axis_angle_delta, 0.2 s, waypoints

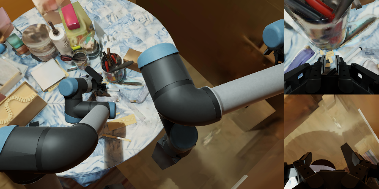R -15 -667 338, 0 0 -100, -79 61 0, 85. L 490 -128 59, 14 -53 -84, -99 -15 -7, 22. Camera -21 18 1106, 29 -24 -93, -64 -77 0

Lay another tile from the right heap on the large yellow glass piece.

right position: 0.0 0.0 0.1; rotation: 0.32 -0.03 0.95 0.5
left position: 1.3 0.4 -0.2; rotation: -0.32 0.43 0.85 8.1
